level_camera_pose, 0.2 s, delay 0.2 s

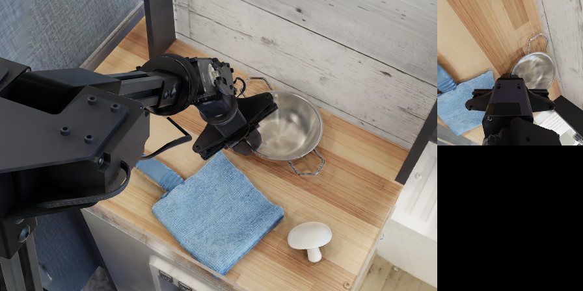R 32 587 362, 32 93 16, 81 -36 47, 7. Camera 616, 0 86 52, 100 0 0
R508647340532593516581464547007

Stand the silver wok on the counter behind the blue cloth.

R508647341532593517581464547018
